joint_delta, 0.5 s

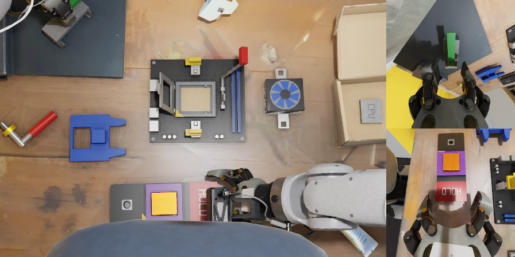R joints 0 -51 -56 -106 -40 -3 -11, 220 -41 36, -6 77 -64, 100 8 0, 100. L joints -6 -72 44 -39 -24 -23 -54, 559 269 104, 4 -4 -100, -60 -80 0, 48. Camera 197 -6 1036, 16 1 -99, 6 -100 0

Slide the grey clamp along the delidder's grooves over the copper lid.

R466472510535505507494460 L537480501545504488515459
